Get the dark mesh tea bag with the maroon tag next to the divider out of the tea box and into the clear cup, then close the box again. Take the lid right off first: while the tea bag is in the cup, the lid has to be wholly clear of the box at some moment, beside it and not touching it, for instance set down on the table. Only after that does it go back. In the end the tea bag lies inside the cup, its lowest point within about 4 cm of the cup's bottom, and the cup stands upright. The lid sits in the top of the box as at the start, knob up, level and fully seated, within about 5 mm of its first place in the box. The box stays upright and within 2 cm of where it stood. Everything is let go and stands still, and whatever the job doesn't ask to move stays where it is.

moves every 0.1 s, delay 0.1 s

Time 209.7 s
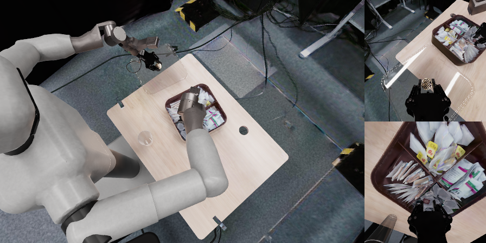C573 R509745320500600500596500471028e518636254 L473732396564576489483500402033e357664371

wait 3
R501486500
R500472500
R497458501
R492452499
R482464496
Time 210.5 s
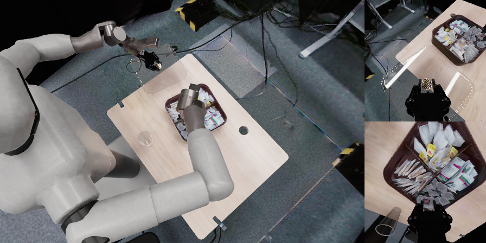C573 R507734319499600499595500470028e520631251 L473732396564576489483500402033e357664371

R475478492
R470486489
R470493488
R468499488
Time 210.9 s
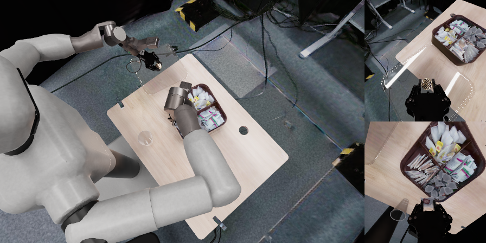C573 R496725316500600500595500470028e522625249 L473732396564576489483500402033e357664371

R466502487e500513497
R478502492e500513496
R475502492
R472501490
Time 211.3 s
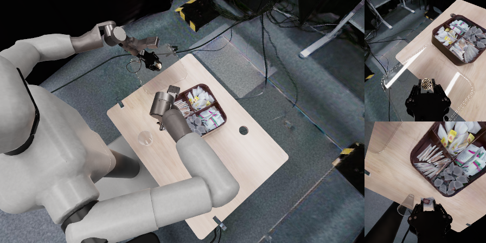C573 R485725311500600499596500471028e521628249 L473732396564576489483500402033e357664371

R464502487
R477502491
R477502491
R475501491
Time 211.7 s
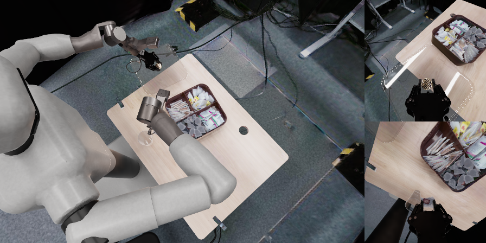C573 R475726308500600500596500470028e520630250 L473732396564576489483500402033e357664371

R471502489
R477502491
R486501494
R489501495
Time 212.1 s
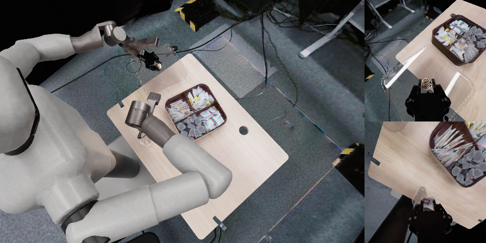C573 R466726304500600500596500471028e519632253 L473732396564576489483500402033e357664371

R489500496
R489500497
R491500498
R492500498
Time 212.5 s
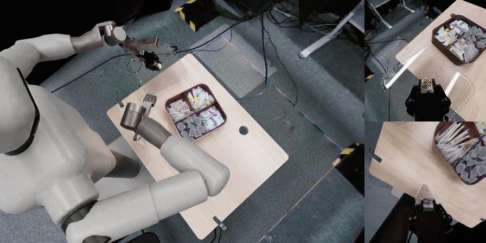C573 R462726302500600499596500471028e518634254 L473732396564576489483500402033e357664371

R492500498
R492500498
R493500498
R496500498
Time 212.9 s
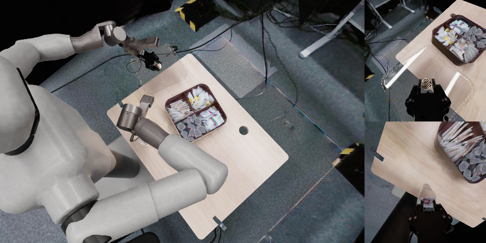C573 R459726302500600500596500471028e518635255 L473732396564576489483500402033e357664371

hold
hold
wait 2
R501509499
R502515499
